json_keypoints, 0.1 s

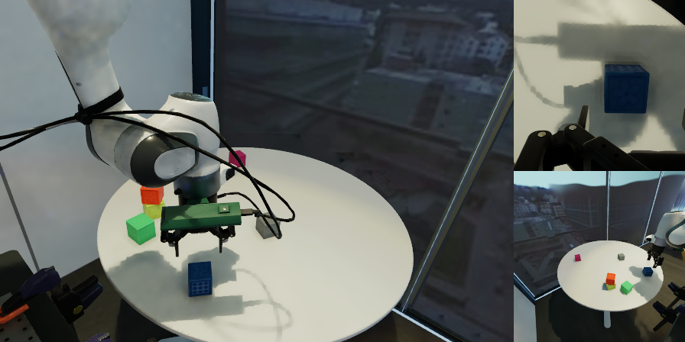R 438 -83 109, -1 -1 -100, -78 63 0, 88. Camera 123 -460 578, 70 54 -47, 64 -77 8
{"arm": {"points": [438.7, -81.9, 228.8, 480.0, -117.3, 109.0, 396.0, -49.7, 108.6]}}

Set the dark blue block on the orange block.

{"arm": {"points": [441.9, -84.6, 223.0, 484.8, -117.7, 103.1, 399.5, -51.2, 103.0]}}
